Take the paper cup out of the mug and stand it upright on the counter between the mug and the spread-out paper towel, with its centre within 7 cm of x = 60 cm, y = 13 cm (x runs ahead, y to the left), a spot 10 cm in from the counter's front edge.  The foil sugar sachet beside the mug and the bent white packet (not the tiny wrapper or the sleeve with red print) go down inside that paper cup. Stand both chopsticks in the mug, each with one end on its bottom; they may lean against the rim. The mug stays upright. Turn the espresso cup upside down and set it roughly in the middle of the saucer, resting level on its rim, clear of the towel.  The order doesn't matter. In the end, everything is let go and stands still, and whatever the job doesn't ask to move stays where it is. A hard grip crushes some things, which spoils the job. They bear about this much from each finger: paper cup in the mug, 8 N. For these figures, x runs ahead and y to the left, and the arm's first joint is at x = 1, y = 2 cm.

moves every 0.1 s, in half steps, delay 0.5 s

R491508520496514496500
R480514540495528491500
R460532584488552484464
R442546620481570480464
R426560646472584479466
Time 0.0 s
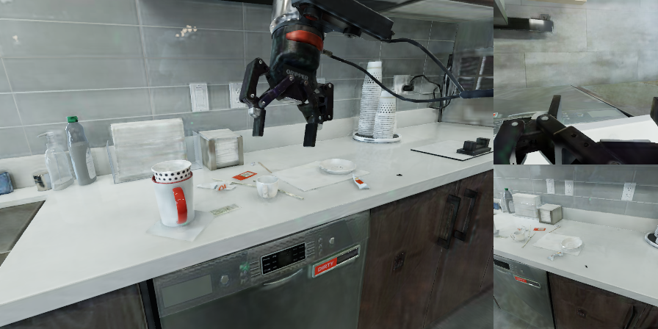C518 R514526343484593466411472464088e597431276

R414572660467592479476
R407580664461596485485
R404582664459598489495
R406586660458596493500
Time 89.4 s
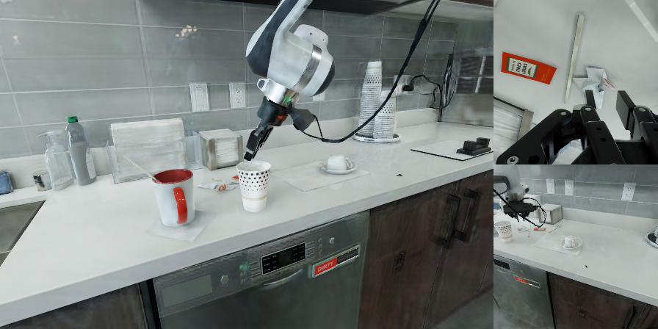C518 R501556427457589518461500408028e576445324

R480512519
R481514515
R481516512
R486514508
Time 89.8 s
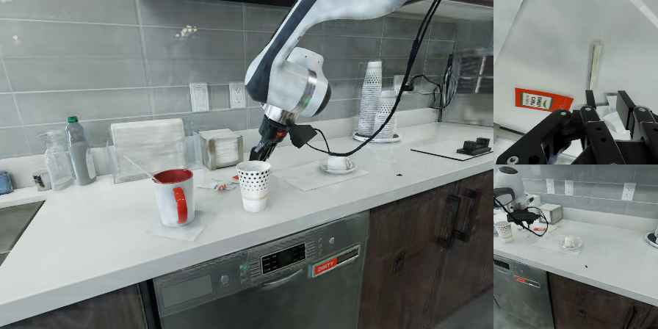C518 R503566431461590520453500412028e573449329

R489510505
R494504503
hold
R501494499
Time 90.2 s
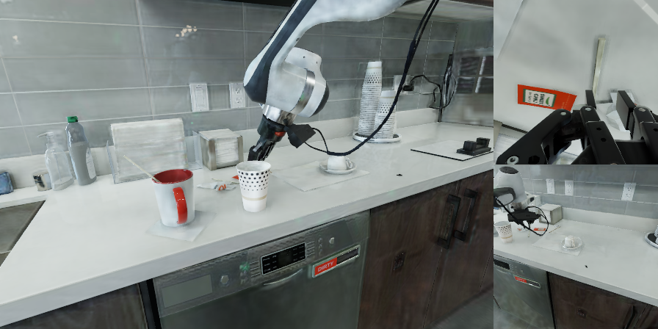C518 R502566433462590521452500412028e573450330

R504494499
R506496497
R504496496
R504496496
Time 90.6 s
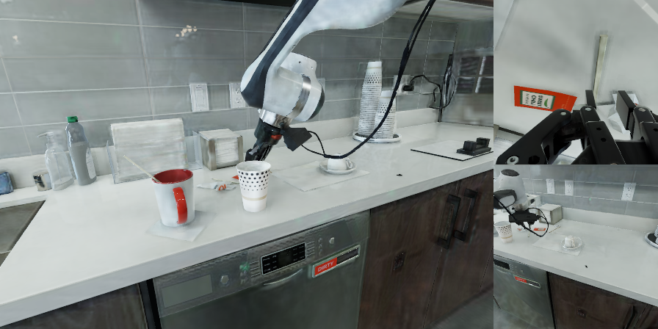C518 R500568434462590521452500412028e572452332

R504496496
R504498496
R504498496
R503498494
R503498494
R503498494
R503498494
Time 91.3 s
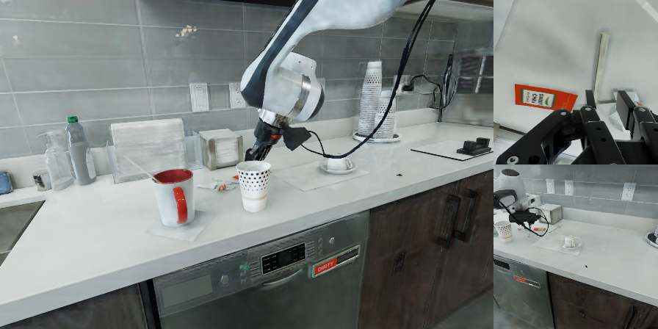C518 R500568434462590521452500412028e572452332

R503500494
R503500494
R503500494
R503500497
hold
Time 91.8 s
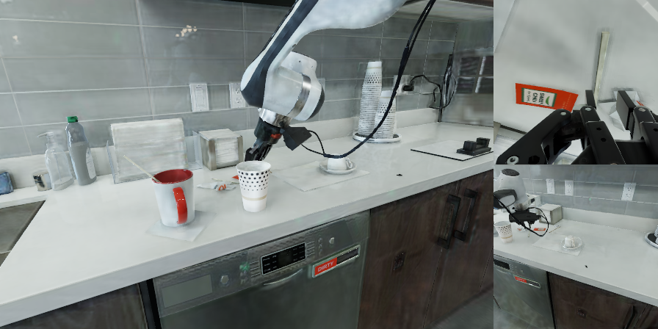C518 R500567434461590521452500412028e572452332

hold
hold
hold
R494516503
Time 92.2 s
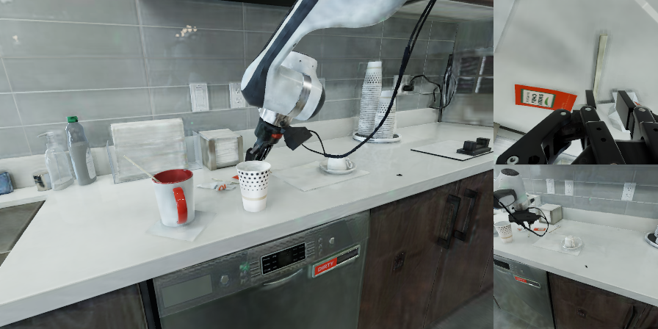C518 R500567434462590521452500412028e572451332

R491528505499496499500
R490530507
R487536509
R487538512
R484536515
R482534519
R482530522
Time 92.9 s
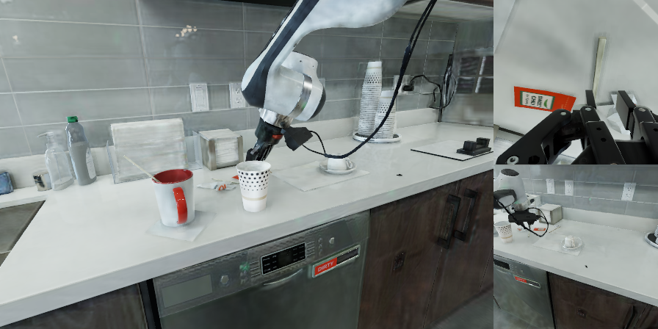C518 R501568433462590520452500412028e572452332

R481530526
R481530526
R482524525
R482520525
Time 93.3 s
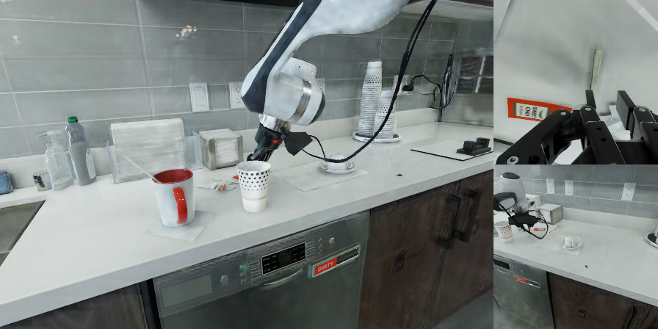C518 R501572432463591518453498412028e572453333

R484514524
R484512524
R485510525
R486512524
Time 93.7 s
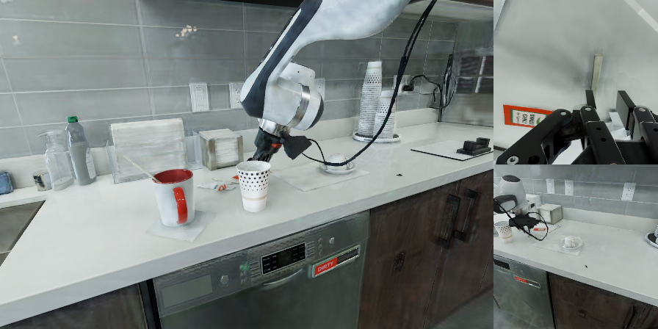C518 R500575432463591518453498412028e571454334

R487512521
R491510514
R493506507
R496500501
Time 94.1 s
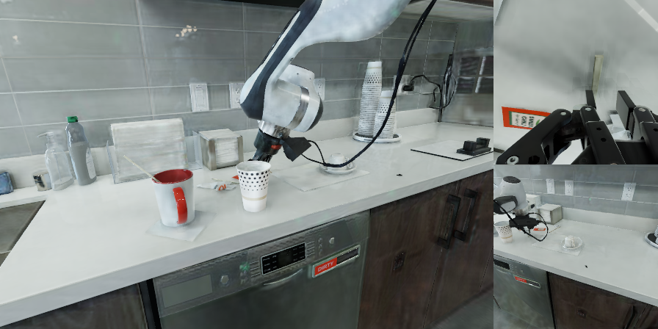C518 R500575432463591518453498412028e571455335

R499496499
R500494497
R502496496
R502498496
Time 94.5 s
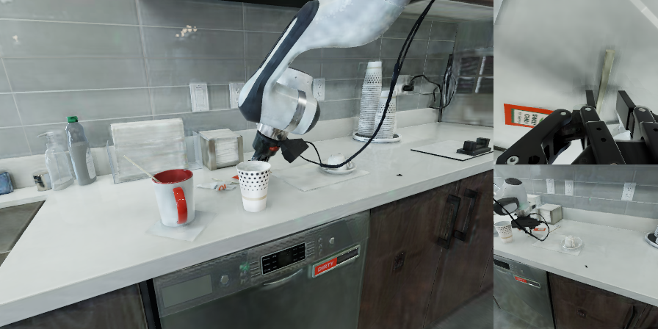C518 R499577435462590519454500411028e570457336

R502498496
R502498496
R502498496
R502498496
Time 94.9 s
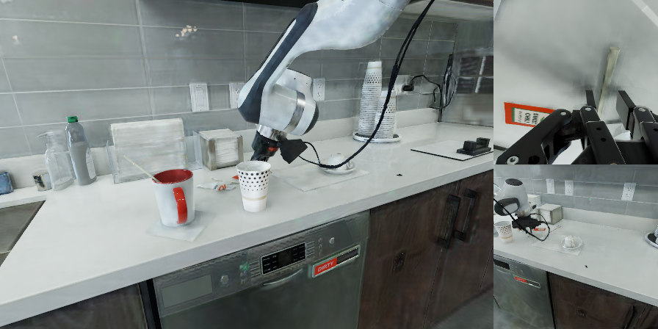C518 R498577435462590520454500411028e570457337

R502498496
R504498496
R504498496
R504498496
R504498496
R504498496
R504498496
R504498496
R504500496
R503502497
R501504499
R500506500
R500506500
R499506501
R497506503
R497506503
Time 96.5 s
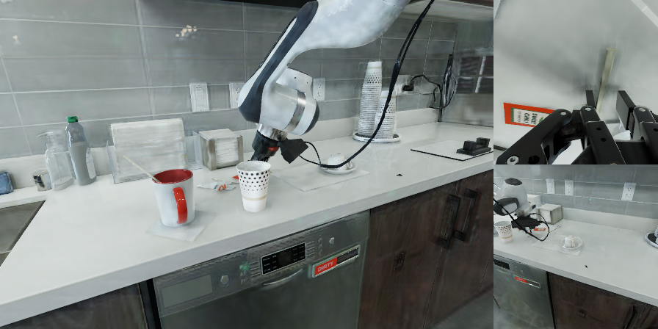C518 R498577435462590520453499412028e570457336

R497508503
R498510504
R497510506
R497510506
